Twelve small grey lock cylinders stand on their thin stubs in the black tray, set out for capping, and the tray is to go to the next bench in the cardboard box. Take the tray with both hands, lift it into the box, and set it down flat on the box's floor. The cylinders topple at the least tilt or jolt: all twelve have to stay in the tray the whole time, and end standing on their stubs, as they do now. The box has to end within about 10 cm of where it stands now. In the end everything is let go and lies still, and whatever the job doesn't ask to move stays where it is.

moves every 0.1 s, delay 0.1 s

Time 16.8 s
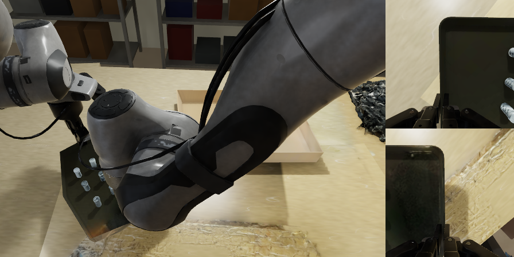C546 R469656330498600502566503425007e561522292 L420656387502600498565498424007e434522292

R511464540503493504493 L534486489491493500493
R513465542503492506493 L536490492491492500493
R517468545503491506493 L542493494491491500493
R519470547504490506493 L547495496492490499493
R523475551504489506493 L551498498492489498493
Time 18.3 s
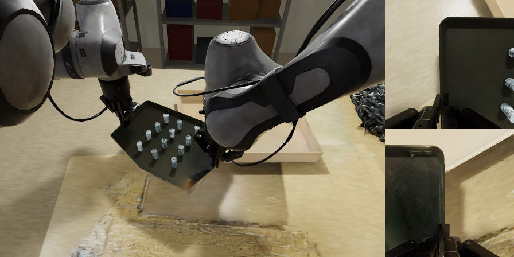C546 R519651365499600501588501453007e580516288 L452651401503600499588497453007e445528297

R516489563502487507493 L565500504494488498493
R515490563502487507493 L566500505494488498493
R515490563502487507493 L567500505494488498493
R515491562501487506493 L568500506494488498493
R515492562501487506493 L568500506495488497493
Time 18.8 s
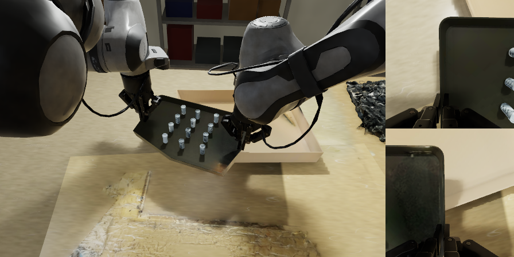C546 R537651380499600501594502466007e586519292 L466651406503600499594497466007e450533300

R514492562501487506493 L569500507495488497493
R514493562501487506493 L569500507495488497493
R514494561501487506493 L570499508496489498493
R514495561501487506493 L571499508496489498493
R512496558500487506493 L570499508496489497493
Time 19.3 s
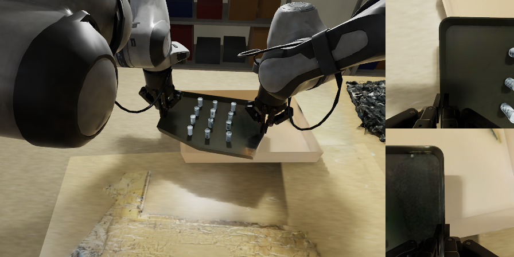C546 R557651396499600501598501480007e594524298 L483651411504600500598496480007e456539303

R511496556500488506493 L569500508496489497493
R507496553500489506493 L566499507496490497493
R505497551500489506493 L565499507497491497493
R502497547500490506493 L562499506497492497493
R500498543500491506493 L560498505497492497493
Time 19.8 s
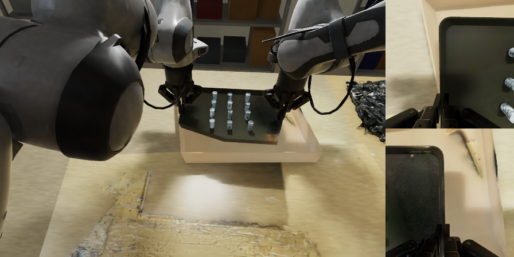C546 R570650408499600501600501491007e598530304 L494651415504600500600496491007e460545306

R496498539500492506493 L556498504497493497493
R494498535500492506493 L554498503497494498493
R490498531499493506493 L550498501498495498493
R488499528499494506493 L547498500498496498493
R484499524499495506493 L543498499498497498493
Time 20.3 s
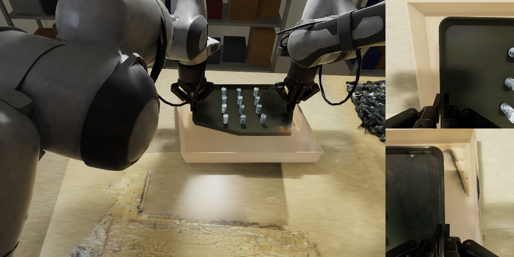C546 R578650415499600500600501498007e601535307 L502651417504600500600496498007e463550308

R481499520499496506493 L540497498498497499493
R478498517499496506493 L536497497
R477498515500497506493 L534497496
R475498513500497506493 L532497495
R474498511500498506493 L531497495
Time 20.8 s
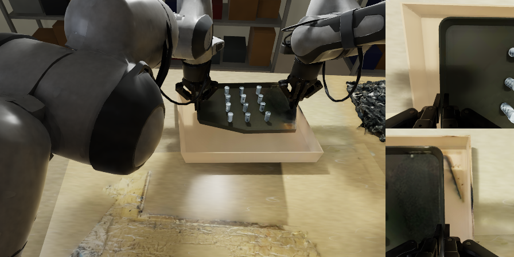C546 R580651418498600500600502500007e603537309 L504651418504600499600496500007e464552309

R474498511500498506493 L531497494
R473498511500498506493 L531497494
R473498511500498506493 L531497494
R473498511500498506493 L531497494
R473498511500498506493 L531497494
R473498511500498506493 L531497494
R472501512501498505493 L531499495499500499493
R470504514502498505493 L532502495500500499493
R469510512502499505493 L532507495500501499493
R468516510502499505493 L532512495
R467524510502500505493 L532518498501502498493
R466530510502500505493 L533523501502502498492
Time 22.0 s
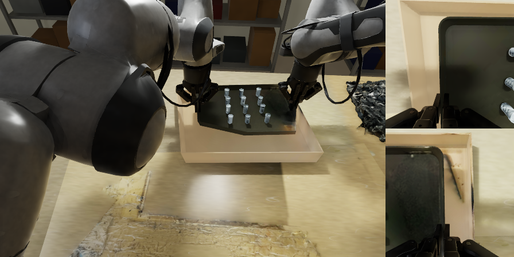C546 R580655417498600500600502500007e603539311 L504655417503600499600497500007e465555309

R466534510502501505493 L533528502502503498492
R467536510502501505493 L533531503502503497492
R468535512502501505493 L534530503502503497493
R468532514502501505493 L535528503502503497492
R469527515502501505493 L535523503502503496492
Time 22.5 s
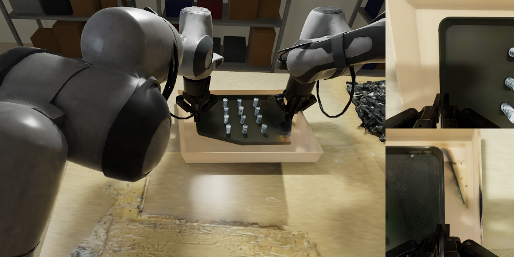C546 R580666417497600500600503500007e603543313 L504666417502600499600498500007e466559311

R469523516502501504493 L535519503502503496492
R469517517502501504493 L535514503502502495492
R469514516502501504493 L535511503502502495492
R469510516502501504493 L535507502501502495492
R469509515501501504493 L535505502501502495492
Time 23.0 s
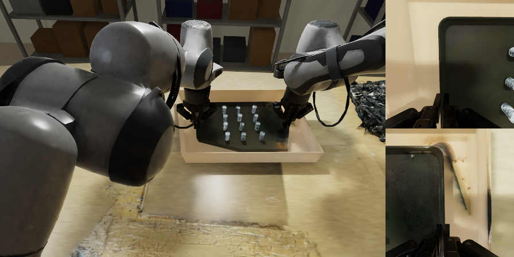C546 R580673418497600500600503500007e603547316 L504673418502600499600498500007e466563312

R470507515501501504493 L536504502501502495492
R470507515502501504493 L536503501501502495492
R470507514502501504493 L536504501501502495492
R470508514502501504493 L536504501501502495492
R471508514502501504493 L535504501501502495492
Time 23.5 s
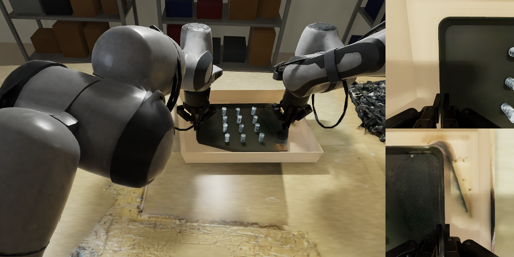C546 R580675418497600500600503500007e603548317 L504674418502600499600498500007e466564313

R472508514502501504493 L533505501501502495492
R475509514501501503493 L530507501501502496492
R477510513501501503493 L528508501501502496492
R477510513501501503493 L527508501501502496492
R480511512 L525509501501502497492
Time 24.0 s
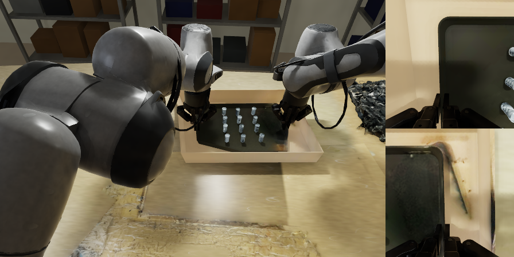C546 R580675418498600500600502500007e603548317 L504675418502600500600498500007e466564313

R483512512501501502493 L522510501500502497492
R484512512 L520511501500502498492
R484512512 L520511501500502498492
R484512512 L521511501500502498492
R484512512 L521511501500502498492
R484512512 L521511501500502498492
R484512512 L520511501500502498492
R484512512 L520511501500502498492
R484512512 L521511501500502498492
R484512512 L521511501500502498492
R492506506501500501517 L511506501500501499517
R500500500500500500517 L501500500500500500517
R500499500500500500516 L501500500500500500517
R501500498499500500507 L501499500500500500515
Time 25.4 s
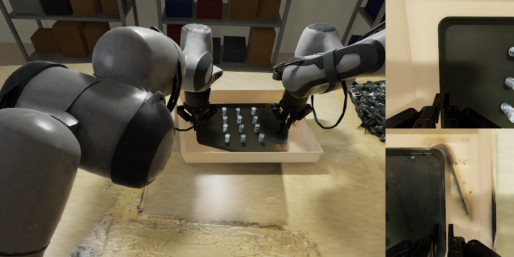C546 R579675419497600501600503500024e603548317 L504675418502600500600498500017e466564313

R501497498 L501496500500500500506
R501495497 L501492500
R501489496 L501486500
R500483496 L500480499
R500474494 L500472497
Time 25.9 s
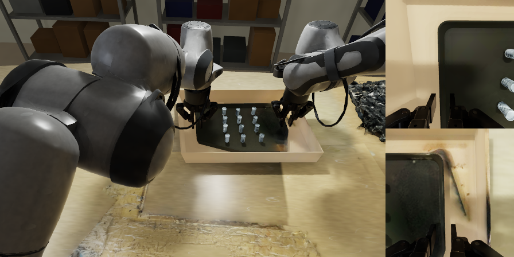C546 R580671421498600503600502500024e602546315 L505671420503600501600497500023e466562312

R499467492497500501500 L499466495
R498460489496500501500 L497459493
R499455488496499501500 L496455492497500502500
R499453487496498501500 L495452491497500502500
R500453487496498501500 L494452491498500503500
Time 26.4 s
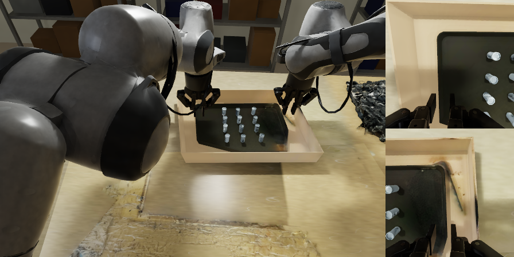C546 R580657422499600504600501498024e601540312 L506657420505600501600495500023e465556310

R500456487495498501500 L493455492498500503500
R500459487495498502500 L493458492498500504500
R499468488495497502500 L493468492498499504500
R499475489496497502500 L493475494498499504500
R499487491496497502500 L493487495498499504500
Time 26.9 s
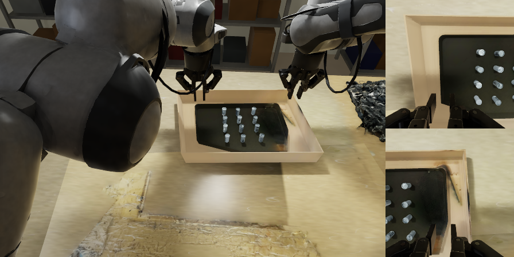C546 R580641421500600504600500498024e599533307 L506641419505600501600495499023e463550308

R499495491496497503500 L494495496498499504500
R499501491495497503500 L494500497498499504500
R499503491495497503500 L494501497498499504500
R498503492496498503500 L495501498498499504500
R498503492496498503500 L495501498499499504500
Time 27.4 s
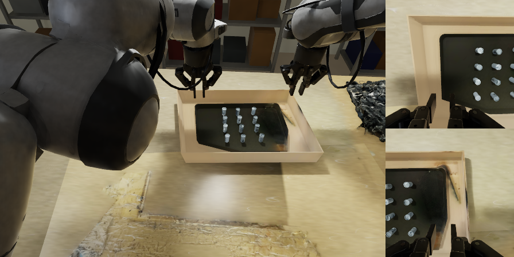C546 R580639420500600504600500498024e598532306 L506639419505600501600495499023e463549307

R498503493496498503500 L495501498499499504500
R498503493496498503500 L495501499499499504500
R498502493496498503500 L495501499499499503500
R498503493496498503500 L495501499499499503500
R498503493496498503500 L495501499499499503500
R498503493496498503500 L496501498499499503500
R498503493496498503500 L496501498499499503500
R498503493496497503500 L496501498499499503500
R498502494497498502500 L497501498499499503500
R499502497498498502500 L497501498499499503500
R498502498 L498500499499498503500
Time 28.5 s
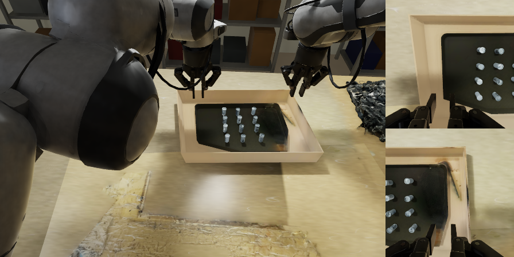C546 R580640419499600502600501499024e599532306 L505640418504600500600496498023e463549307

R498502498
R498502499
R498502499
R498502499
R499502500
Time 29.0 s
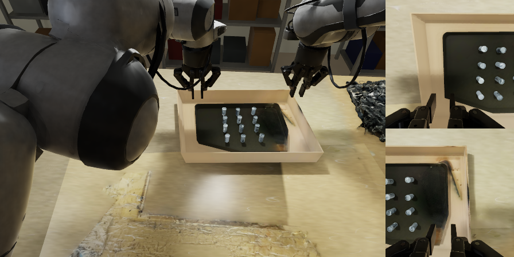C546 R580639418498600501600502500024e599532305 L504639418503600499600497499023e463549307

R499502500 L501501501
R499502500 L501503502
R499502500 L500503502
R498502500 L500503502
R499502501 L500503502
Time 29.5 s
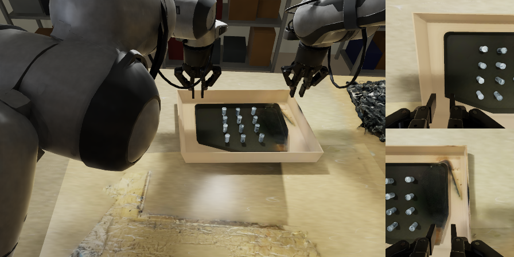C546 R580639418498600501600502500024e599532305 L504639418502600499600498500023e463549307

R499502501 L500503502
R499502501 L500503502
R499502502 L500502502
R499502502
R499502502
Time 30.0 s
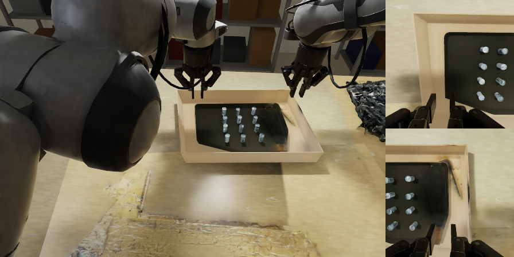C546 R580639418498600501600502500024e599532305 L504640418501600500600499500023e463549307

R499502502
R499502502
R499502502
R499501502
R500500502
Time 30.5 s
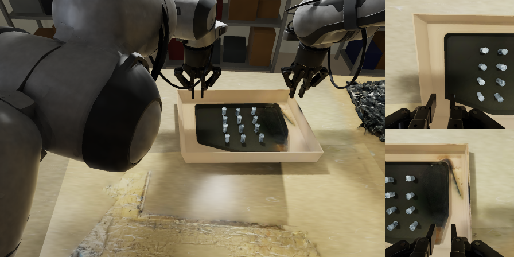C546 R580640418498600500600502500024e599532306 L504640418501600500600499500023e463550307

R500499503
R500499502
R500499502
hold
hold
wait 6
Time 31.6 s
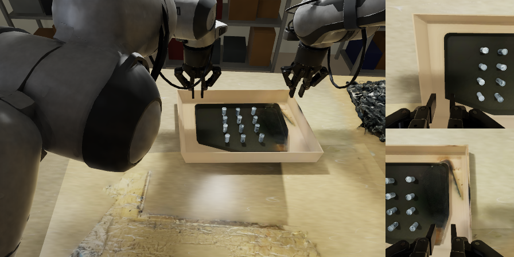C546 R580640418497600501600503500024e599532306 L504640418501600500600499500023e463550307

hold
hold
hold
hold
hold
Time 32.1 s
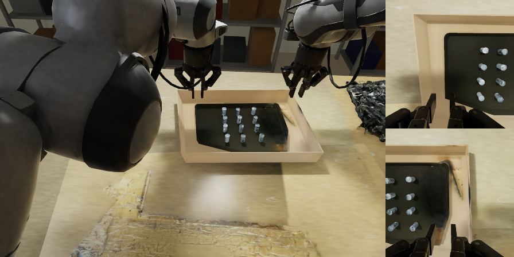C546 R580640418497600501600503500024e599532306 L504640418501600500600499500023e463550307

done
